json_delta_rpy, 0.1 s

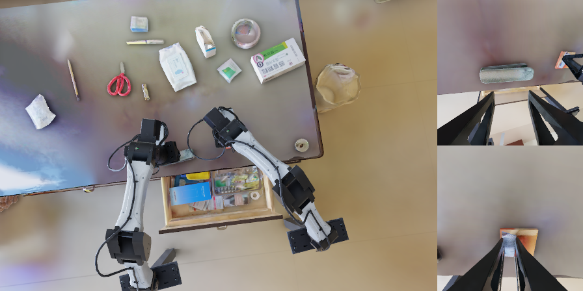R 428 -84 23, 12 -2 -99, -6 -100 1, 20. L 402 129 101, -1 -25 -97, 0 -97 25, 54. Camera 248 -3 1233, 13 -3 -99, -25 -97 0

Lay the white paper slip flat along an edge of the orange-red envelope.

{"right": {"position": {"x": -1.7, "y": -0.9, "z": -0.2}, "rotation": {"roll": -0.2, "pitch": 0.4, "yaw": 0.1}, "grip": 0.61}, "left": {"grip": 0.56}}
